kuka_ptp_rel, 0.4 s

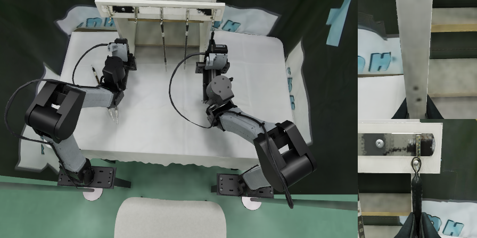R joints 33 91 41 62 29 -6, 419 -129 276, 98 5 18, 5 -100 1, 7. L joints -19 110 46 54 -20 -3, 493 191 134, 99 3 -16, 3 -100 -1, 12. Camera -46 -47 871, 32 1 -95, 6 -100 1

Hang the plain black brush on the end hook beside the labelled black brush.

R: PTP_REL {A1 -0.61, A2 2.22, A3 1.53, A4 0.85, A5 -0.28, A6 -0.37}
R: GRIP(0.0)
L: GRIP(5.3)
